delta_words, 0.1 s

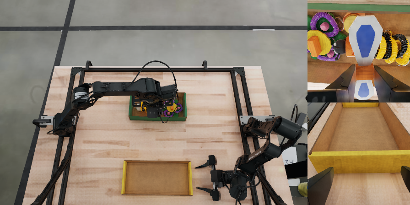R 189 1010 75, -91 40 1, 1 0 100, 80. L -11 937 420, 6 97 25, -100 7 0, 20. Camera 1047, -1 91 41, 100 1 0

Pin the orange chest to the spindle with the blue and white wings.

R right 0 tipaway 0 open 1 L right 11 down 2 away 5 tipaway 0 close 20
